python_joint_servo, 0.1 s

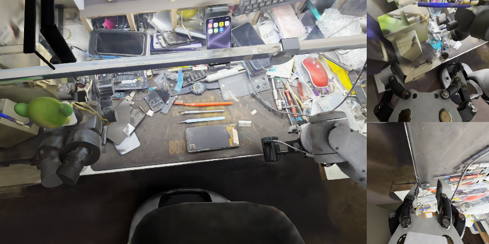R joints 24 -10 -19 -128 -16 -46 87, 325 -340 43, 14 -14 -98, 98 12 13, 43. L joints -17 51 -16 -125 -24 -33 -63, 250 459 270, 75 -28 -60, -35 -94 0, 120. Camera 203 9 836, 23 -1 -97, -4 -100 0
right.servo_j([0.424, -0.174, -0.328, -2.238, -0.273, -0.810, 1.525])
right.gripper.move(0.043)
left.servo_j([-0.291, 0.891, -0.287, -2.187, -0.415, -0.569, -1.092])
left.gripper.move(0.120)

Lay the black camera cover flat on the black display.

right.servo_j([0.788, -0.271, -0.724, -2.183, -0.225, -0.783, 1.527])
right.gripper.move(0.044)
